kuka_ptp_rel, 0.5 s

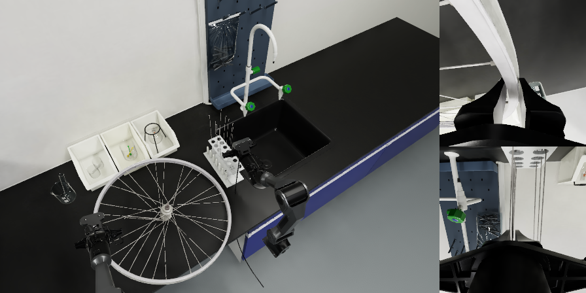R joints -8 89 -36 0 -44 -1, 429 -376 216, 99 -16 -1, 16 99 0, 7. L joints -5 87 -58 15 35 -6, 377 304 133, 61 7 -79, 13 97 19, 14. Camera -236 142 1235, 51 -34 -79, -56 -83 0

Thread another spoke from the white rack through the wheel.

R: PTP_REL {A1 0.00, A2 0.15, A3 0.00, A4 0.00, A5 -0.35, A6 -0.17}
R: GRIP(0.0)
L: GRIP(9.1)
